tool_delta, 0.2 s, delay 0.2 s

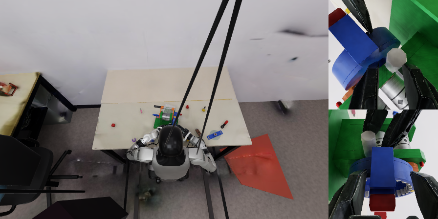R 78 1020 425, -76 -1 65, 1 -100 -1, 46. L 25 1031 442, 62 48 62, -69 72 13, 22. Camera 1119, -1 87 49, 100 1 0

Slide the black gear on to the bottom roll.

R501497499501500501501 L504501470499502501499
